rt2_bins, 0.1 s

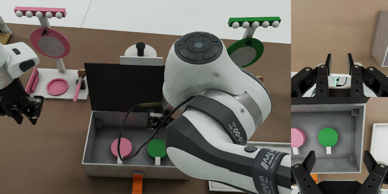R 358 -53 148, 14 0 -99, 3 -100 0, 88. L 341 330 181, 1 0 -100, 5 -100 0, 34. Camera 36 4 733, 59 4 -81, 9 -100 1

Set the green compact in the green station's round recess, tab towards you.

0 128 132 119 128 127 128 0 128 128 128 128 128 128 155
